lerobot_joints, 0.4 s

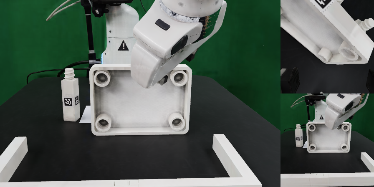R joints 8 32 -4 -103 8 94 6, 499 65 161, -65 6 -76, -47 76 45, 64. Camera 1014 -67 261, -95 12 -28, 12 99 1
{"j1.pos": 8.2, "j2.pos": 31.5, "j3.pos": -3.8, "j4.pos": -102.8, "j5.pos": 7.7, "j6.pos": 94.4, "j7.pos": 5.7, "grip.pos": 80}

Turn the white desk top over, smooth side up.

{"j1.pos": 6.2, "j2.pos": 11.9, "j3.pos": -2.4, "j4.pos": -128.2, "j5.pos": 4.7, "j6.pos": 118.5, "j7.pos": -15.5, "grip.pos": 81}
